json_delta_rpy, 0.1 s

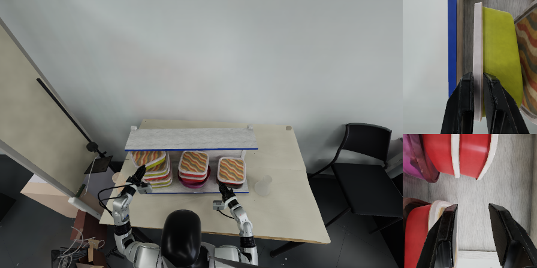R 323 -136 158, 87 49 -6, 6 2 100, 29. L 340 224 292, 95 -31 0, 0 0 -100, 9. Camera -78 -62 1016, 65 3 -76, 2 -100 -1

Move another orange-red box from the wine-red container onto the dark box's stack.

{"right": {"position": {"x": 0.5, "y": 9.3, "z": 3.9}, "rotation": {"roll": 0.1, "pitch": 0.3, "yaw": 0.5}}, "left": {"grip": 0.00}}
